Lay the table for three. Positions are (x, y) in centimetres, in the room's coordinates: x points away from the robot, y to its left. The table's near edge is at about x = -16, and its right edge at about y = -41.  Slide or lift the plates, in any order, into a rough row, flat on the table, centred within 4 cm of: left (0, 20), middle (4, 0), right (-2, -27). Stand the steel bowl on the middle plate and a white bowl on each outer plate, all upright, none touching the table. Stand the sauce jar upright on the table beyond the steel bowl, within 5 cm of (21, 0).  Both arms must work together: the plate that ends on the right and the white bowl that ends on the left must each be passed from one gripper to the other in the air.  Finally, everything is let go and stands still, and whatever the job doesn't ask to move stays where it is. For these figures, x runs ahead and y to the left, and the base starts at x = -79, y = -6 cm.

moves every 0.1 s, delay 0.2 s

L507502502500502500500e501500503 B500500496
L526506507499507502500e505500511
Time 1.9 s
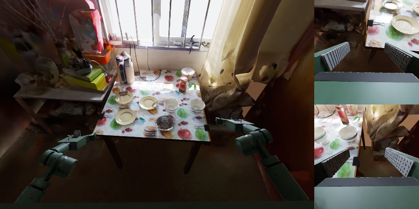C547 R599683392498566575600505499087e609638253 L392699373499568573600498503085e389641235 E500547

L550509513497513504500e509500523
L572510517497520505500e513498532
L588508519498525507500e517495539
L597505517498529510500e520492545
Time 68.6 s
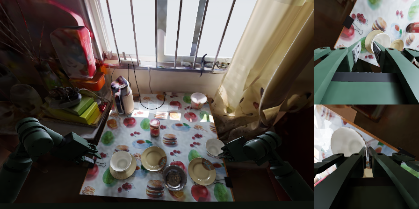C547 R587698344488596527541529414006e618637252 L426675329524596513583472549032e383636262 E500547

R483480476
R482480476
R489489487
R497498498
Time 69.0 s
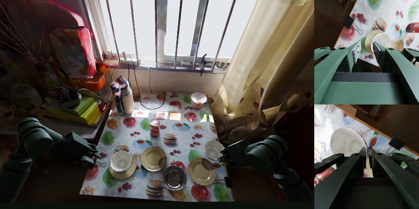C547 R580689334488596527541529414006e615638248 L426675329524596513583472549032e383636262 E500547

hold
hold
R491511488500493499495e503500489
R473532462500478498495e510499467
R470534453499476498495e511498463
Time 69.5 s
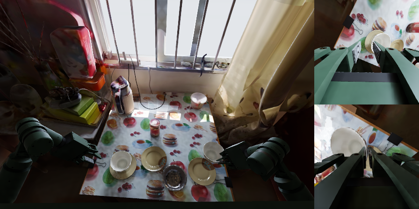C547 R577688331487596527544530415006e615638246 L426675329524596513583472549032e383636262 E500547

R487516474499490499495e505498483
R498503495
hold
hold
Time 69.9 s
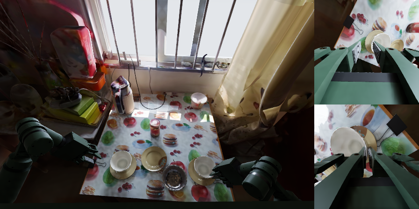C547 R569698318483596523562528427006e618638236 L426675329524596513583472549032e383636262 E500547

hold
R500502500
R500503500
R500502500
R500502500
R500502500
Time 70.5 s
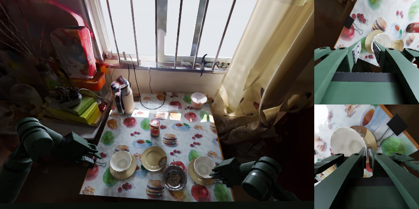C547 R569698318483596523562529427006e618638236 L426675329524596513583472549032e383636262 E500547

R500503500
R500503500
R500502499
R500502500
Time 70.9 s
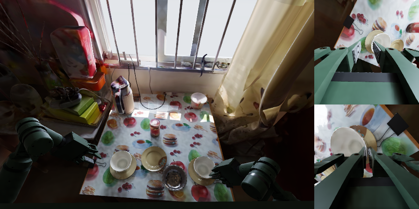C547 R569699318483596523562529427006e618638235 L426675329524596513583472549032e383636262 E500547

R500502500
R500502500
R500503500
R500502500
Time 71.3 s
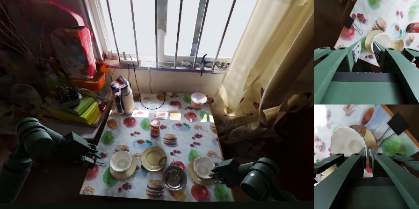C547 R569700318483596523562529427006e618638235 L426675329524596513583472549032e383636262 E500547

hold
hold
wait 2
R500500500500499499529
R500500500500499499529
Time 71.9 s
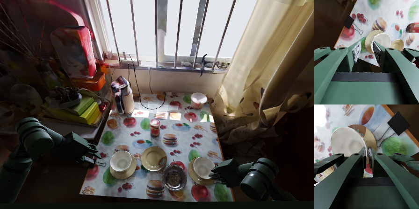C547 R569701318483596523562529427006e618638235 L426675329524596513583472549032e383636262 E500547

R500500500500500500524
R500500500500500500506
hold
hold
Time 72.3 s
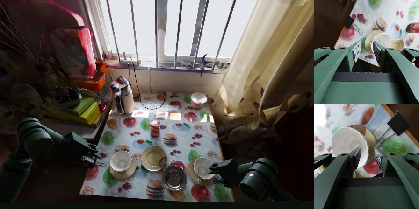C547 R569701318483596523563528428033e618638235 L426675329524596513583472549032e383636262 E500547

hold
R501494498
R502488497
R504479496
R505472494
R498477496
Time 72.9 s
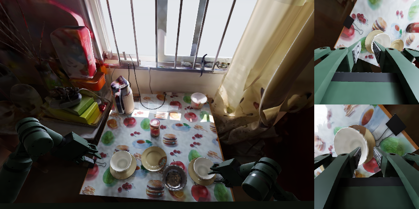C547 R570697317484596523563528428033e618638235 L426675329524596513583472549032e383636262 E500547

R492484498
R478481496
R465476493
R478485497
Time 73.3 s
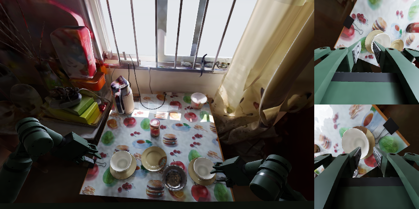C547 R568687315484596523563528427033e616638238 L426675329524596513583472549032e383636262 E500547

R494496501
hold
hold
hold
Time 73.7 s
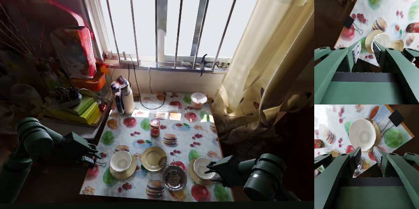C547 R560682314483596523563528428033e609639241 L426675329524596513583472549032e383636262 E500547

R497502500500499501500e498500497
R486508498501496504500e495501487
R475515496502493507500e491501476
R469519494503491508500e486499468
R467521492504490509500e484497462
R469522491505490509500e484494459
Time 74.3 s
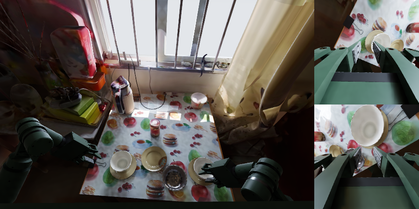C547 R552687313474594524566535434033e607639234 L426675329524596513583472549032e383636262 E500547

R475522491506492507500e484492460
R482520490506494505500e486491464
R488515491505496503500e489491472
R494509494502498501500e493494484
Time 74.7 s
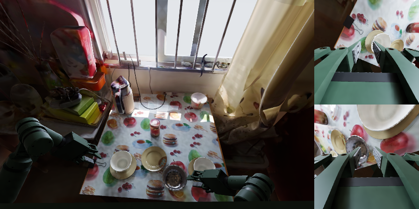C547 R539696310459587528570549448033e600637218 L426675329524596513583472549032e383636262 E500547

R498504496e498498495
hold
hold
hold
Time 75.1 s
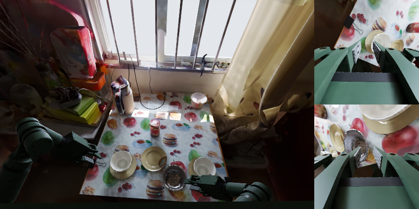C547 R537699308457585530570552452033e597635212 L426675329524596513583472549032e383636262 E500547

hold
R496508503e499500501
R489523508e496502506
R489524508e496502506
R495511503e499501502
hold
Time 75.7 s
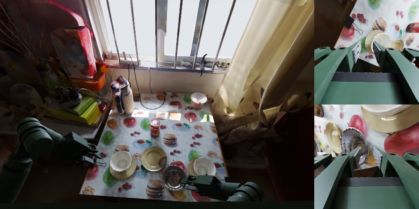C547 R534705310457585530570552452033e596635213 L426675329524596513583472549032e383636262 E500547

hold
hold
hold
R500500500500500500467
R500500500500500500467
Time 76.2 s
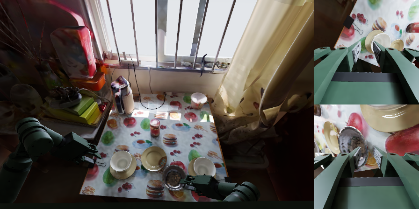C547 R533707311457585529570552452033e596636214 L426675329524596513583472549032e383636262 E500547

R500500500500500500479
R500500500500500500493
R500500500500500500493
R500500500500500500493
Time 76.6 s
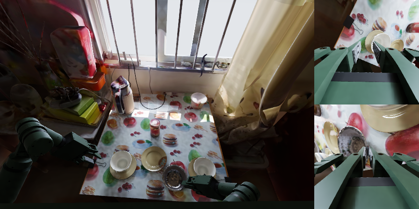C547 R533707311457585530570552452008e596636214 L426675329524596513583472549032e383636262 E500547

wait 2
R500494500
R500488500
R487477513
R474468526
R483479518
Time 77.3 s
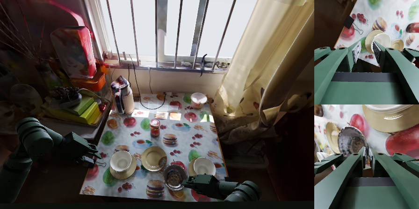C547 R533703311457586529570552451008e595636215 L426675329524596513583472549032e383636262 E500547

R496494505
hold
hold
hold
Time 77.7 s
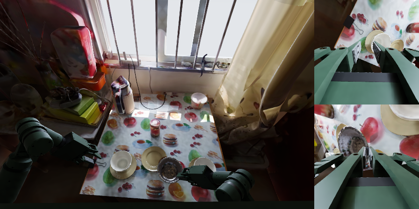C547 R527696317457585529570552452008e590637222 L426675329524596513583472549032e383636262 E500547

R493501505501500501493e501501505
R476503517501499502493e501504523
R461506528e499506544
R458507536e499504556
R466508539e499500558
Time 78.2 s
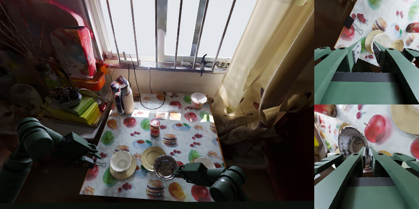C547 R520697322455584530569554452008e590638229 L426675329524596513583472549032e383636262 E500547

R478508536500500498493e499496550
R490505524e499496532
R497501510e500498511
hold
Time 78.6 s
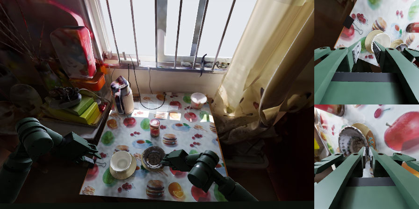C547 R506701337456585529570553452008e589638250 L426675329524596513583472549032e383636262 E500547

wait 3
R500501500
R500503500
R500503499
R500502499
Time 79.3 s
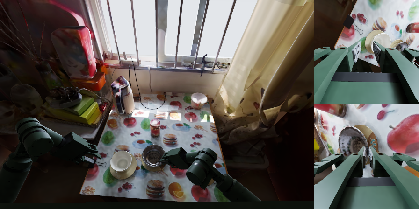C547 R506702338456585530570553452008e589638253 L426675329524596513583472549032e383636262 E500547

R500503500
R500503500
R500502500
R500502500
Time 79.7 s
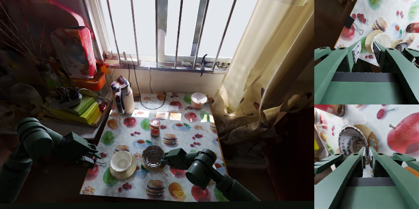C547 R506703338456585530570553452008e589638253 L426675329524596513583472549032e383636262 E500547

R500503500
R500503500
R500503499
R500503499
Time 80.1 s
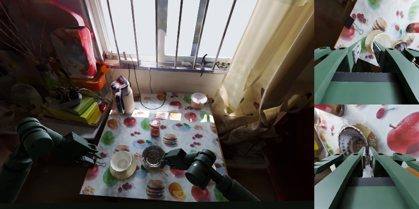C547 R506704338456585530570553452008e589638252 L426675329524596513583472549032e383636262 E500547

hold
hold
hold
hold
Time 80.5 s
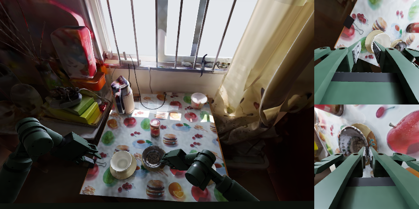C547 R506704338456585530570553452008e589638252 L426675329524596513583472549032e383636262 E500547

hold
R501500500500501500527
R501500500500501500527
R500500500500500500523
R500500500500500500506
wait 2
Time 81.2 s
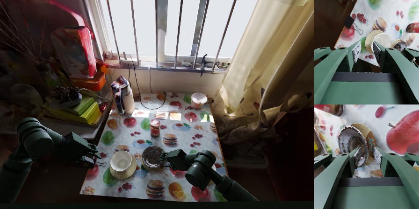C547 R506704338456585530570553452033e589638252 L426675329524596513583472549032e383636262 E500547

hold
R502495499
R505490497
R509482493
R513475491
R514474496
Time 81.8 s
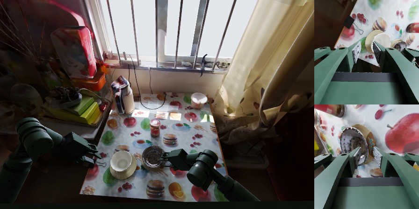C547 R508701337457585530570553452033e590638251 L426675329524596513583472549032e383636262 E500547

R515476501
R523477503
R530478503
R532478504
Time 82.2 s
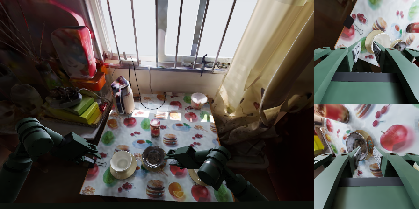C547 R515690335457585530570552452033e594639251 L426675329524596513583472549032e383636262 E500547

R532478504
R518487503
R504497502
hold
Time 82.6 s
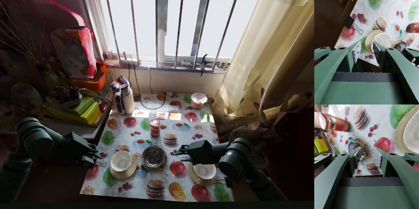C547 R528681336457585530570553452033e600639252 L426675329524596513583472549032e383636262 E500547

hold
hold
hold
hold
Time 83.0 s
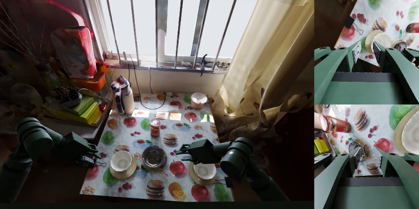C547 R528681337457585530570553452033e600639252 L426675329524596513583472549032e383636262 E500547

hold
hold
hold
hold
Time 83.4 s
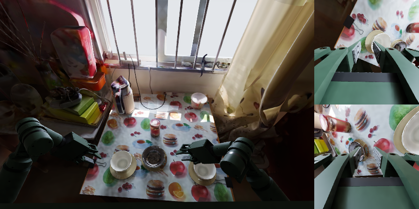C547 R528681337457585530570553452033e600639252 L426675329524596513583472549032e383636262 E500547

hold
hold
hold
hold
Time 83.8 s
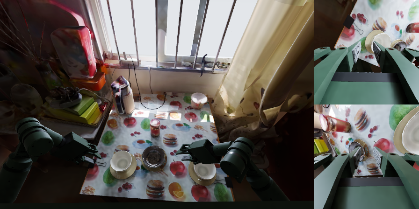C547 R528681337457585530570553452033e600639252 L426675329524596513583472549032e383636262 E500547

done
